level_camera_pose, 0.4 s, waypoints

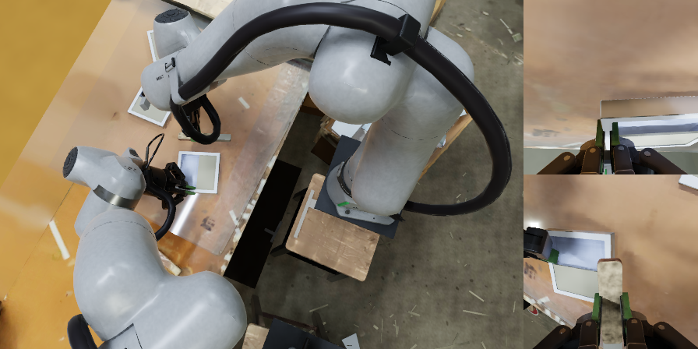R -183 914 334, -1 92 -40, 3 40 92, 22. L -206 984 189, 57 82 -2, 4 0 100, 9. Camera 1007, 0 97 23, 100 0 0
R454729333499592460503540592022 L448746297557582498504500600009

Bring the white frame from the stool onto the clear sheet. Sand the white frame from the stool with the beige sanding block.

R451738326498592461504539592000 L449745297557582498504500600000
